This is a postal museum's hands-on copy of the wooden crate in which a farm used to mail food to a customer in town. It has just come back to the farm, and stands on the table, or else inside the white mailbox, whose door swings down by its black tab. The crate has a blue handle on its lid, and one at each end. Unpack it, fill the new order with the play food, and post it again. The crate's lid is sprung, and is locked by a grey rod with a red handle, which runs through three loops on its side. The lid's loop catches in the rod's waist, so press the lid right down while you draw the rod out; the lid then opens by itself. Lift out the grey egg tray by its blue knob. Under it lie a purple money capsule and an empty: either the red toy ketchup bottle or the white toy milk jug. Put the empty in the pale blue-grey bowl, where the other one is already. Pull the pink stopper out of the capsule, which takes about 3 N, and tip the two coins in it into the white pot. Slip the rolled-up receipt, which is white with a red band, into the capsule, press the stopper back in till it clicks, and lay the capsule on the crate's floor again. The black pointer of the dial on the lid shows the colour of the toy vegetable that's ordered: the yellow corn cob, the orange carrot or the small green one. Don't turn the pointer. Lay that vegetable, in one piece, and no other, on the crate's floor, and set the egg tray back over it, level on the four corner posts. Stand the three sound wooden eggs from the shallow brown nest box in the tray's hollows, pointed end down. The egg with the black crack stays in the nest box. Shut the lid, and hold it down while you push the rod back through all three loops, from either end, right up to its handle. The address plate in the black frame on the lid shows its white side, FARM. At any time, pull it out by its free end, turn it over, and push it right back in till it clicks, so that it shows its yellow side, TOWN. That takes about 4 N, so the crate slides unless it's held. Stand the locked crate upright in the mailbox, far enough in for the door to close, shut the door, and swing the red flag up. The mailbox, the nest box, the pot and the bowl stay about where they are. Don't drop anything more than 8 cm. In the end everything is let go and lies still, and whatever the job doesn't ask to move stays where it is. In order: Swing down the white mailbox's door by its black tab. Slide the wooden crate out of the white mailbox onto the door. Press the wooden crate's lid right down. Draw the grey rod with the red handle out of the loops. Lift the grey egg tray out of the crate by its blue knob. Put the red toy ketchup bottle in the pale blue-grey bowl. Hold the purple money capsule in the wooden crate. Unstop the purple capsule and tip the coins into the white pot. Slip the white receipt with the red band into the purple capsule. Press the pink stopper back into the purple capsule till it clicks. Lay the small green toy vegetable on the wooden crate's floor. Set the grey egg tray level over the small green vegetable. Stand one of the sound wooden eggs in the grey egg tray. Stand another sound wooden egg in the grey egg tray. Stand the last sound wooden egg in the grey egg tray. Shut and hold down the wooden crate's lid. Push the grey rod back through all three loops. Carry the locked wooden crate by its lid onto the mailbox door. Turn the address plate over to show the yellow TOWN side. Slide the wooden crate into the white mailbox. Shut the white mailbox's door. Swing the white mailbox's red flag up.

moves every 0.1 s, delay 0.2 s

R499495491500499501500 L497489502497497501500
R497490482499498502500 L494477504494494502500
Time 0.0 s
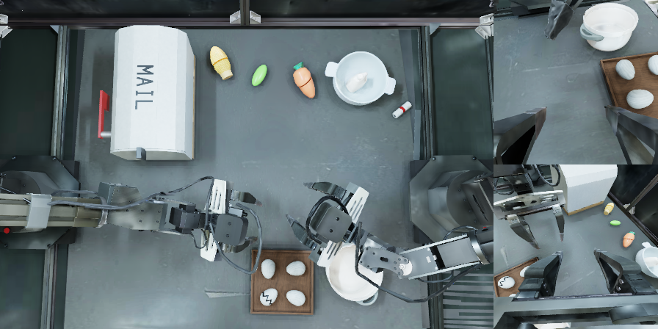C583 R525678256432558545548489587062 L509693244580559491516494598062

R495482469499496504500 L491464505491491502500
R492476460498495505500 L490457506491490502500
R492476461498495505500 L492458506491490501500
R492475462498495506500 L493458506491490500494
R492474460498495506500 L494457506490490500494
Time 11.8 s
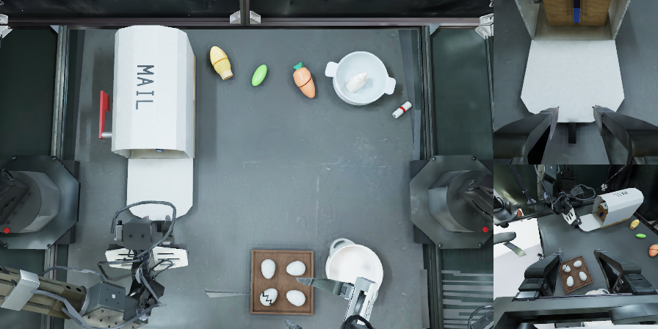C583 R520654215417548529534501594062 L455699248499570571400500499035

L501492542513500501500
L500498544512500502500
L499503546511500502500
L498505538509499502500
L497506534507499501500
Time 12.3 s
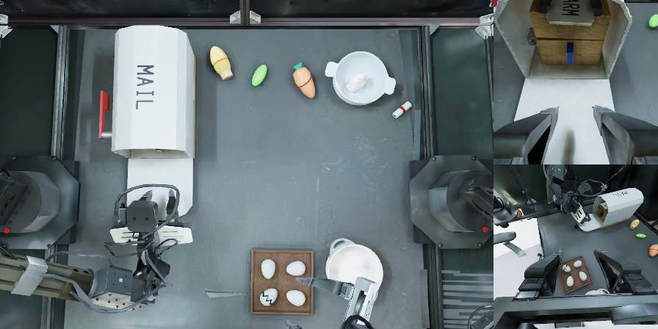C583 R520654215417548529534501594062 L457695262500558581400501499035

L497506531505500501500
L496505524504500502500
L496505522503500502500
L496505520
L496504517
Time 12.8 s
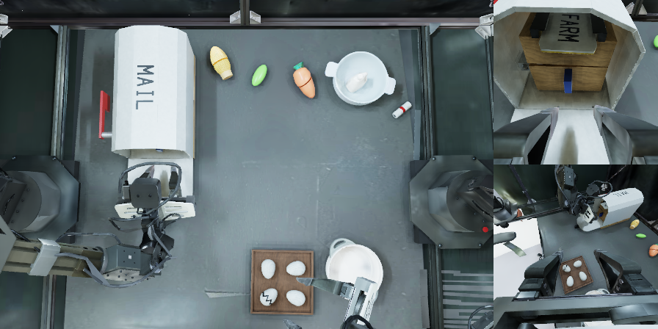C583 R520654215417548529534501594062 L458697275499551586400501499035

L496503516
L496503514
L496503514
L496503514
L496502511
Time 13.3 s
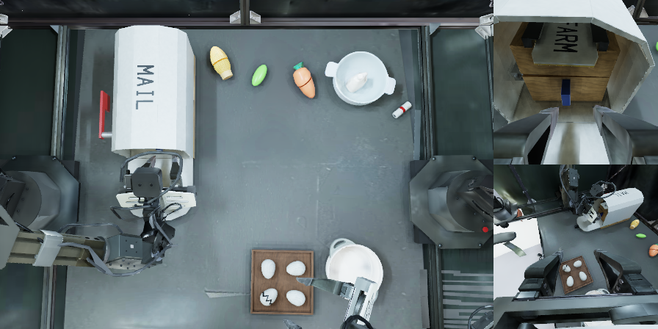C583 R520654215417548529534501594062 L458698279500551586400501499035

L495502510
L495502511
L496502510
L496501508
L496501506
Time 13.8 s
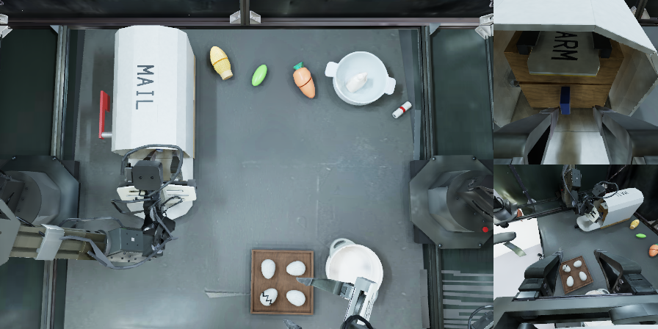C583 R520654215417548529534501594062 L458698282500551586400501499035

L495501505
L495501504
L496501504
L496501504
L496501504
L496501504
L496501504
L496501504
L498500502
hold
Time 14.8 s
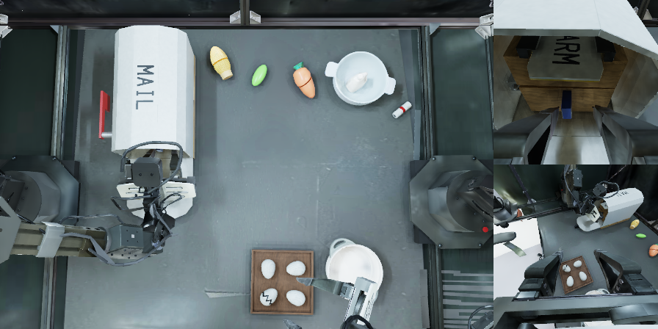C583 R520654215417548529534501594062 L457698284499550586400500499035

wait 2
L498501501501500500491
L496502501501500500491
L497502501500500500468
L498501500500500500472
L499501500500500500487
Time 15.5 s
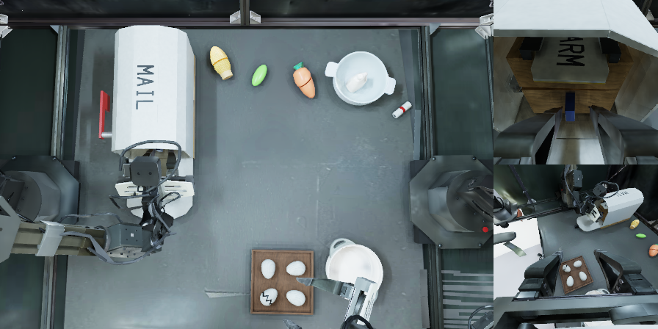C583 R520654215417548529534501594062 L456699284499550587400500499014

L500500500500500500491
L500500500500500500491
L500500500500500500491
L500498496
L500496492
L500496485
L500496479
L502496475
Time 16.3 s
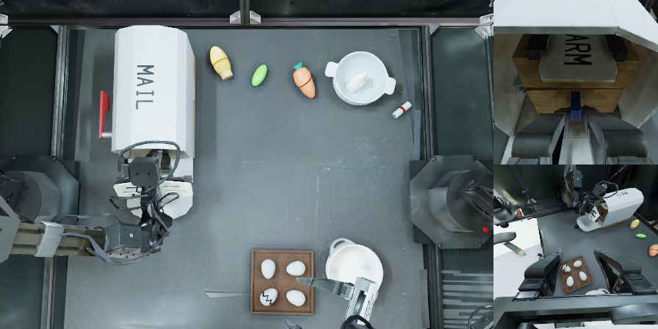C583 R520654215417548529534501594062 L455699283498550587400499498010

L504496474
L504497472
L504498471
L503498467
L503499463
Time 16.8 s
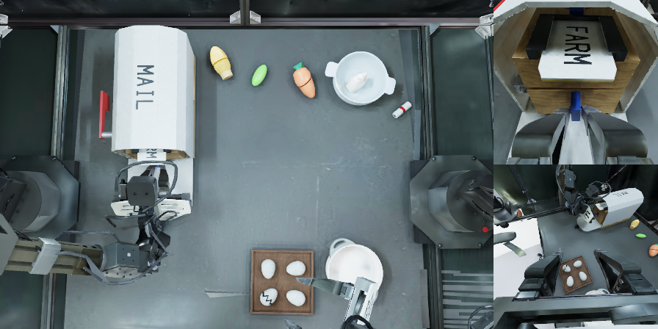C583 R520654215417548529534501594062 L455698274497550586400499498010

L504499460
L503499460
L503499460
L503498462
L502498472
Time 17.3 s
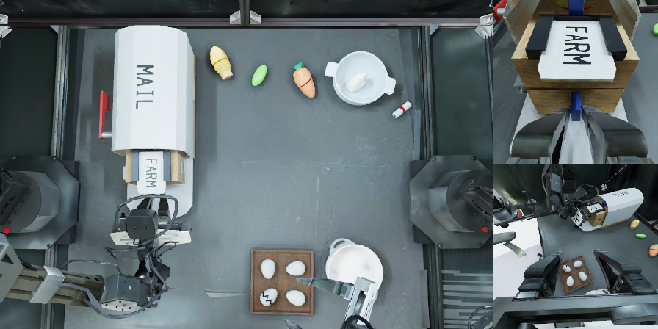C583 R520654215417548529534501594062 L455698259497550587400498498010

L502498476
L502499479
L502499479
L502499483
L502499485
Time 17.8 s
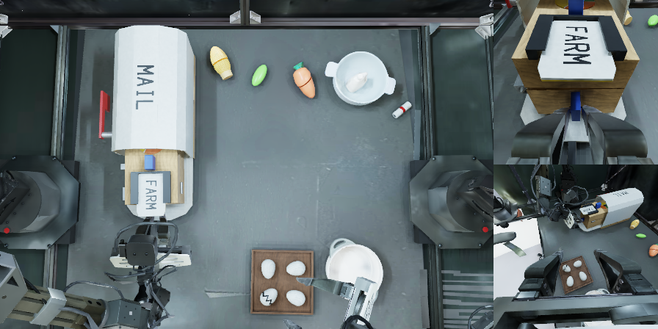C583 R520654215417548529534501594062 L455698249497550587400498498010

L503499487
L502500486
L502501486
L502500488
L502501488
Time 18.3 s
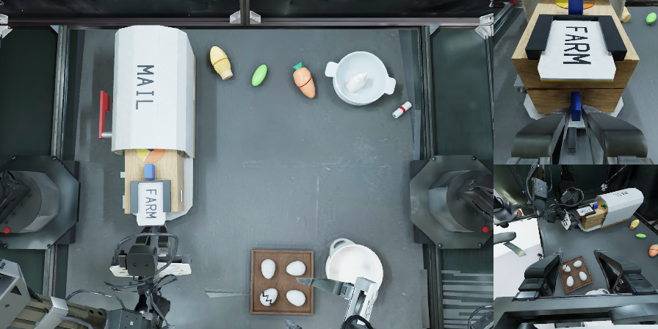C583 R520654215417548529534501594062 L455699245497549587400498498010

L502502488
L502502488
L501501490
L501501491
L501501492
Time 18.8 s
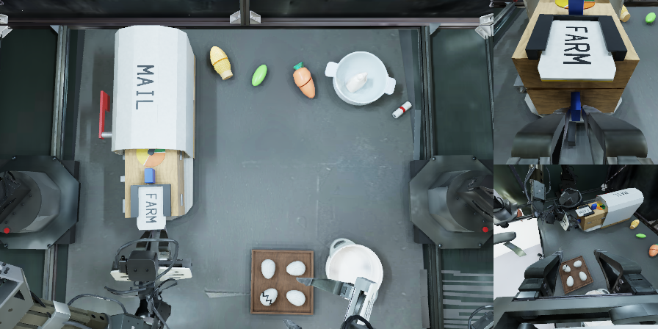C583 R520654215417548529534501594062 L455699243497549587400498497010

L501501492
L501501492
L501501493
L501501495
L501501498
hold
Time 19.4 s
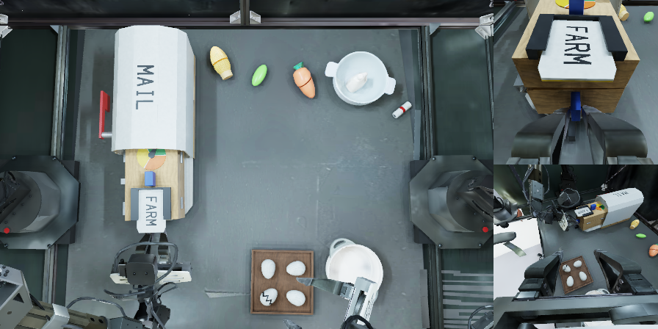C583 R520654215417548529534501594062 L455699242498549587400499498010

hold
L501501499500500500527
L501501499500500500527
L500500500500500500520
L500499503
L500498504
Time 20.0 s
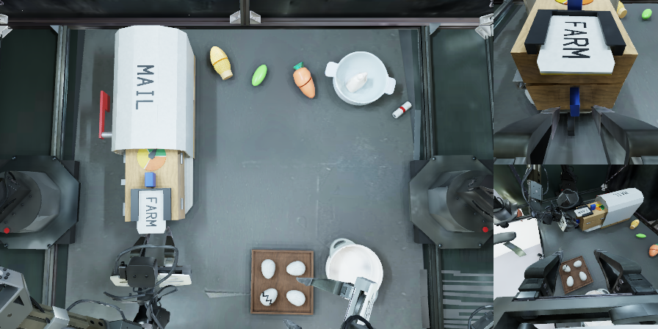C583 R520654215417548529534501594062 L456699240499550587400499499034

L500498504
L500498504
L500492496
L500485487
L500480482499500500500
L500477481497501501500
L501473487491503502500
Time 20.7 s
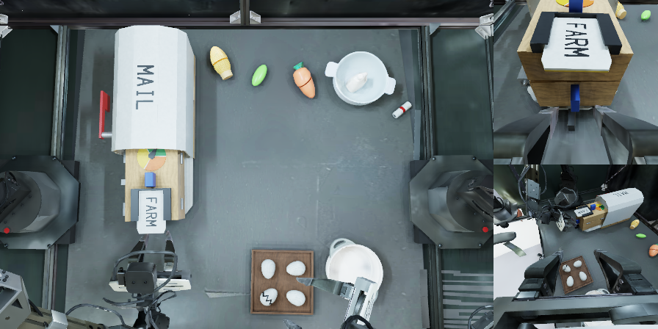C583 R520654215417548529534501594062 L456697237498550587400499499035

L501471492487505503500
L501470498483507503500
L501472502481507504500
L500474509480507505500
L500476513480507505500
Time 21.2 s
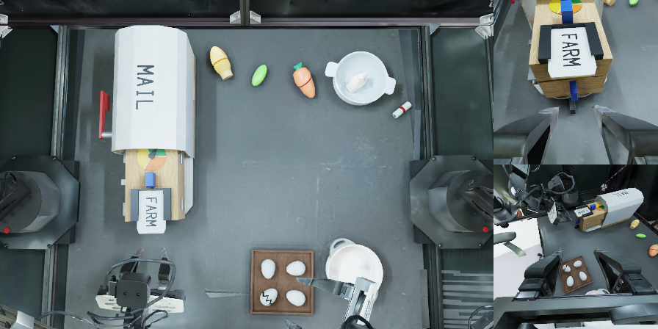C583 R520654215417548529534501594062 L456686231503564577401495509035

L500479517480507505500
L500481519480507505500
L499485524480506505500
L499487527480506505500
L499491532481506505500
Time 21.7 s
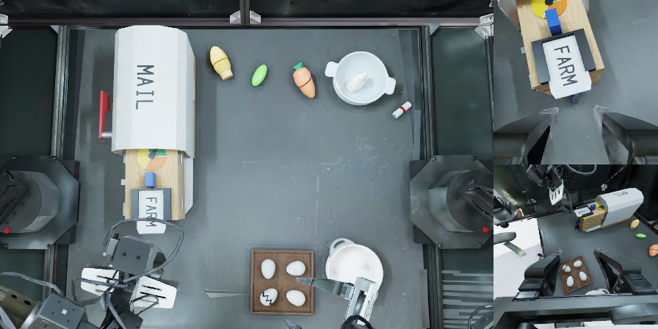C583 R520654215417548529534501594062 L456676234506585552404492525035

L499493535480506505500
L499495537480506505500
L499495538480506505500
L499496537480506505500
L499496536480506506500
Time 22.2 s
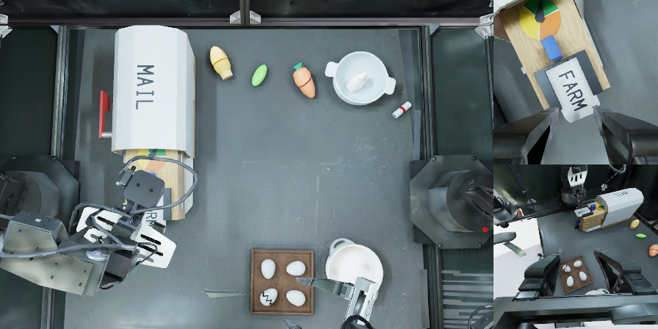C583 R520654215417548529534501594062 L456671249503598519409494542035

L501494532482504504500
L502494529484503504500
L502496521488502502500
L502497515492501502500
L503498509495523499500
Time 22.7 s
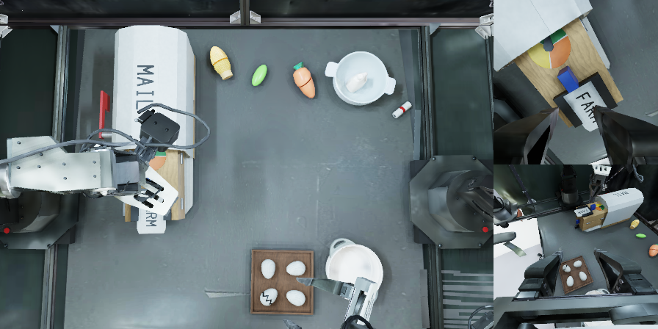C583 R520654215417548529534501594062 L455669261496600493414500552035

L503499505496544496500
L503500504497555494500
L502500503497557493500
L503500502497559493500
L502499501497559493500
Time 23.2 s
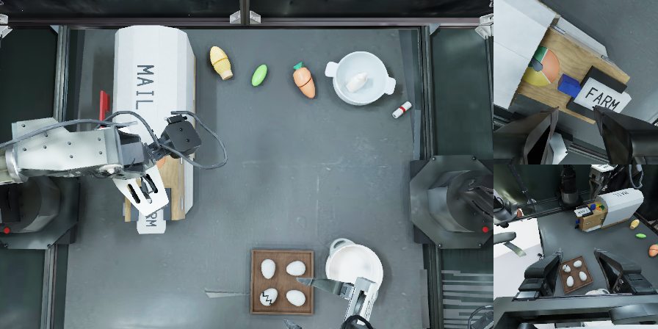C583 R520654215417548529534501594062 L455669263495599489464508593035

L502499501497558493500
L501500501498559493500
L500500501498559493500
L500501500497559494500
L499501500497558494500
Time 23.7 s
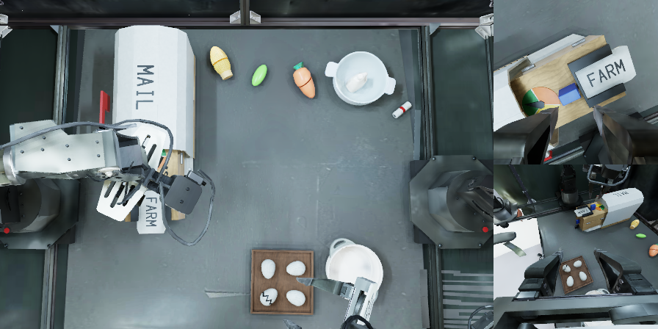C583 R520654215417548529534501594062 L455668264496599489558511581035

L499502500497558494500
L498507500498541496500
L499513500499524498500
L499517501499515499500
L499519501499514499500
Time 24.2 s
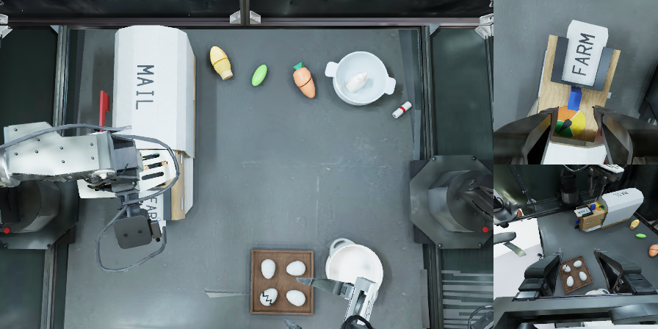C583 R520654215417548529534501594062 L455669264496599489598506521035

L499520500499510500500
L499518500499506500500
L499514501499503500500
L498513501
L498512500
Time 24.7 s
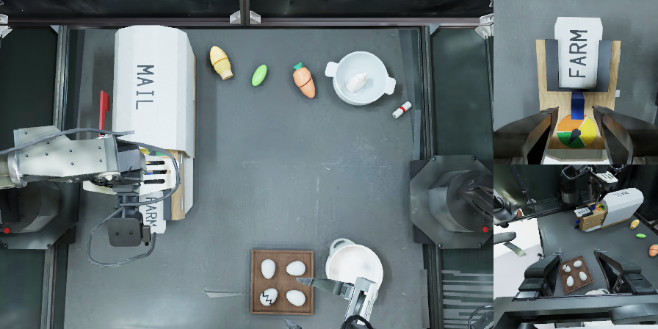C583 R520654215417548529534501594062 L456675264496599490600504503035

L498513500
L498512500
L499511500
L499511500
L499508500
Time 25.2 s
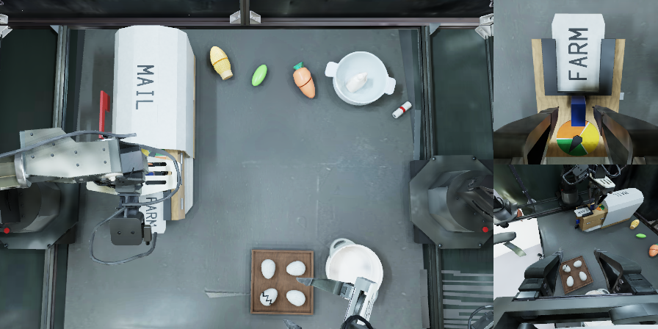C583 R520654215417548529534501594062 L456679264497599490600504503035

L498506500
L498504500
L498504500
L499504500
L498504501
L498504500
L499504500
L499504500
L499504500
L499504501
L498504500
L498504500
L498504500
L499503501
L499503500
L498503501
L498503501
